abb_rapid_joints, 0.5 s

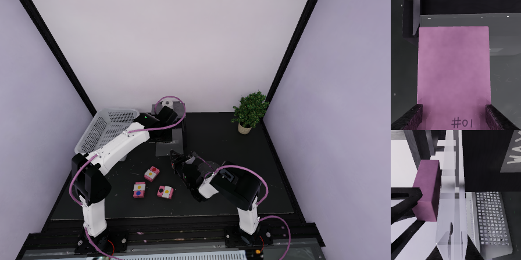R joints 51 109 37 73 21 91, 341 25 150, 86 51 0, 0 0 -100, 8. L joints -38 113 111 -65 -20 -36, 400 71 197, 50 5 -87, 5 -100 -2, 40. Camera -113 -54 847, 65 -4 -76, -4 -100 2
T_ROB_R: MoveAbsJ [51.3,109.5,37.1,72.5,20.7,90.6], vmax, fine, tool0;
T_ROB_R: g_MoveTo 7.8;
T_ROB_L: MoveAbsJ [-37.6,112.6,110.5,-64.8,-19.9,-35.9], vmax, fine, tool0;
T_ROB_L: g_MoveTo 39.7;

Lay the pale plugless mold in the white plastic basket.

T_ROB_R: MoveAbsJ [51.0,109.3,37.1,72.0,20.5,91.2], vmax, fine, tool0;
T_ROB_R: g_MoveTo 0.0;
T_ROB_L: MoveAbsJ [-26.0,101.1,98.0,-58.0,-14.1,-23.3], vmax, fine, tool0;
T_ROB_L: g_MoveTo 28.6;
